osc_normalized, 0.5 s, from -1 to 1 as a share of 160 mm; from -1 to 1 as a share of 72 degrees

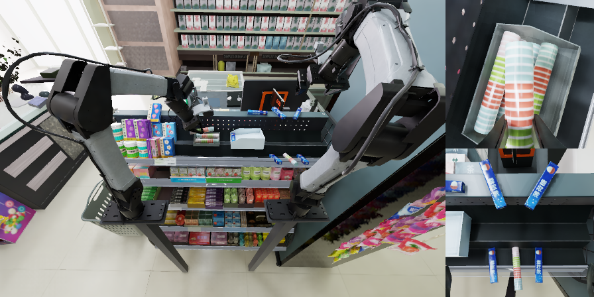R 275 -328 311, 48 -1 -88, -1 -100 0, 98. L 311 71 118, 15 -46 -88, -96 -27 -2, 18. Camera -246 -11 559, 71 -2 -71, -2 -100 1

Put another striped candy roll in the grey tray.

[0.000, 0.000, 0.000, 0.000, 0.000, 0.000, -1.00, 0.043, 0.033, -0.175, -0.063, -0.021, -0.125, 1.00]
